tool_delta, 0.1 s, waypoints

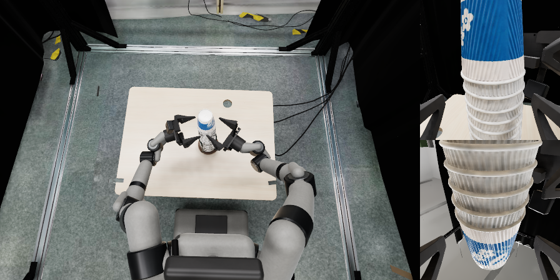R 22 1035 393, -82 -11 56, -57 0 -82, 90. L -61 1075 412, 96 -15 25, 26 0 -97, 89. Camera 1340, 0 95 31, 100 0 0

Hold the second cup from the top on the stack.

R498499510500500499499 L498503512496499500500
